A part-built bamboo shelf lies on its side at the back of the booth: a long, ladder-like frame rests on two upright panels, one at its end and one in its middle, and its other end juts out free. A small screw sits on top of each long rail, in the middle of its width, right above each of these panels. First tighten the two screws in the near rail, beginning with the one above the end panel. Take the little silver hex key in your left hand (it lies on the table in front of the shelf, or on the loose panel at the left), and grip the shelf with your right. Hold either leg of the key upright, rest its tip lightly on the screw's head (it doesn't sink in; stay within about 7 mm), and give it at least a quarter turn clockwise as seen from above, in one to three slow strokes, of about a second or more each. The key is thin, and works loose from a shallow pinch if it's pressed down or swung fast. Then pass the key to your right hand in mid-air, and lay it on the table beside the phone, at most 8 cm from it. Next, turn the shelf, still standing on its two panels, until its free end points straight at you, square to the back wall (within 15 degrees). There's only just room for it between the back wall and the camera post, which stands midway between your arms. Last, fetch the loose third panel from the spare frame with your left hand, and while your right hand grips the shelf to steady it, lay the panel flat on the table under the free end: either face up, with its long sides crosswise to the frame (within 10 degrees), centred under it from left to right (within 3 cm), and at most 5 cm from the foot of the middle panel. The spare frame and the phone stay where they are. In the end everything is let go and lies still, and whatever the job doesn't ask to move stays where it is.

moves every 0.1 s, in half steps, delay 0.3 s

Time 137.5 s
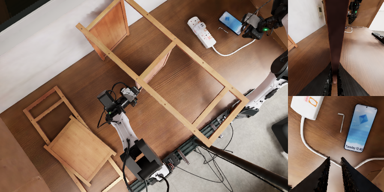C583 R647719359478597511549501587024 L502711286570528566569498428010

L489504505521516509491
L489504505521514509491
L491504503519512508491
L491504503516512506491
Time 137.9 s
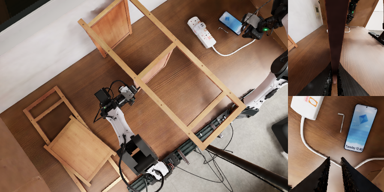C583 R647719359478597511549501587024 L501711287574527562565498424010

L489504505514512504491
L491504503511510502491
L496504502510506499491
L498504499507504497491
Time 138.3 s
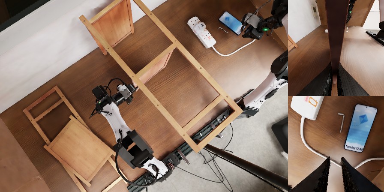C583 R647719359478597511549501587024 L499711288577527558561498421010

L501504498507504497491
L501504498507502497491
L502504497507502497491
L502504497507502497491
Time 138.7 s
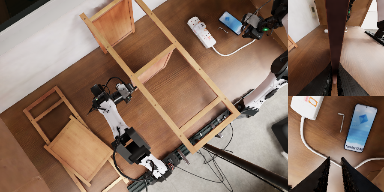C583 R647719359478597511549501587024 L498711289578527556559498419010

L502504497507502497491
L502504497507502497491
L501504498507500497491
hold
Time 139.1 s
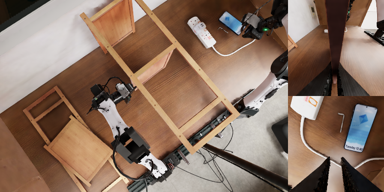C583 R647719359478597511549501587024 L498711289579527556558498419010

L503504499
L503504499
L503504499
L501504498
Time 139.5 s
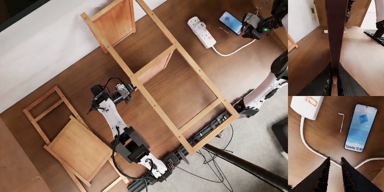C583 R647719359478597511549501587024 L498711288579526556558498419010

L501504498
L503504499
L501504498
L501504498
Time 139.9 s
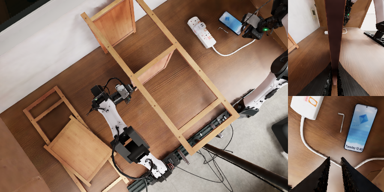C583 R647719359478597511549501587024 L498710288579523557559498419010

hold
R500500500500500500524 L500504500499502504540
R500500500500500500524 L500504500499502504540
R500500500500498500512 L497500498499502504528
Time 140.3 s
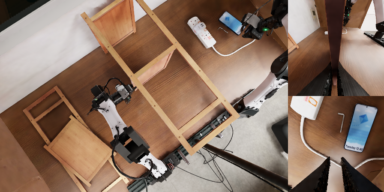C583 R647719359478597511549501587024 L498710288579523557559498419010

R499500502 L492480502506500506500
R482494498503494507500 L477470494502498508500
R468486493504488512500 L464468485493494507500
R442476485504482519500 L449466475486488510500
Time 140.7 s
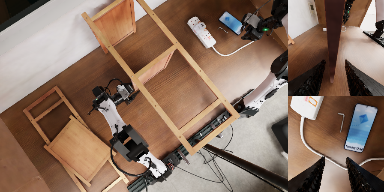C583 R647719359478597511549501587048 L499715287580526555558493419050

R419462481507474526500 L438462470484484513500
R415456484508474527500 L448456473484484513500
R409444482510472528500 L456448468484484513500
R406434478513472528500 L463442466481484514500
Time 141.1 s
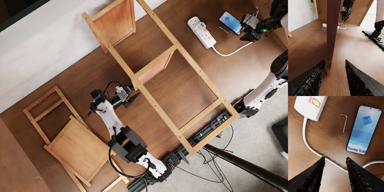C583 R644720358474596509546504589048 L496717282578532553560484422051

R411432479515472527500 L465444467484484513500
R406430478514472529500 L465448462482480512500
R404432474513472531500 L467454459479478513500
R411436474512474529500 L467454463482480512500
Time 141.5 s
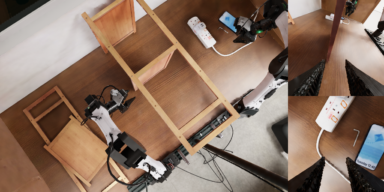C583 R632719354462592503534511593048 L490717276573543553566475429051

R408436472513472531500 L466452465483478515500
R405436473512472532500 L466456461481478514500
R411438471512474529500 L468456464484478513500
R406440471512474532500 L467456463484478513500
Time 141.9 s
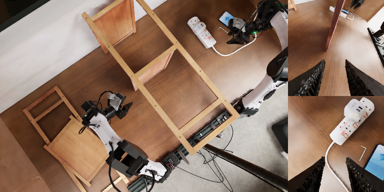C583 R620714350451587499521513597048 L487717268568552552572467439051

R404440467512472532500 L468458462483476515500
R410442469510474531500 L467458466486476514500
R409444468509474533500 L468458464486474514500
R407448466510474536500 L468460462484474516500
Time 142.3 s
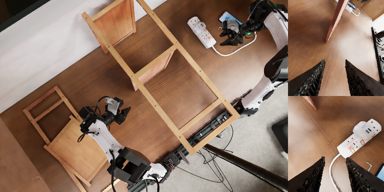C583 R608712347442581492507515599048 L484717261562561549578460452051

R413452468509476533500 L468460464486476514500
R410456466507474533500 L467460466486474514500
R407458466505474535500 L467462463484472516500
R413464468504476534500 L470462466487474515500
